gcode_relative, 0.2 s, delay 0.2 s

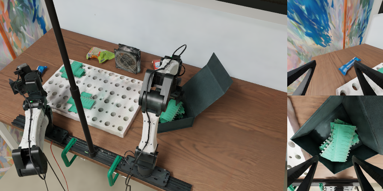R 337 -224 117, 4 -1 -100, 1 -100 1, 82. L 121 445 207, 36 93 -6, 93 -36 -6, 91. Camera -445 -429 1050, 61 26 -75, 40 -92 1

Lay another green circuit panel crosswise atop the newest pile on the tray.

T1 G91 G1 X0.4 Y-0.4 Z-9.5 A0.1 B-0.1 C0.1 S80.7
T2 G91 G1 X0.0 Y0.0 Z0.0 A0.0 B0.0 C0.0 S90.8
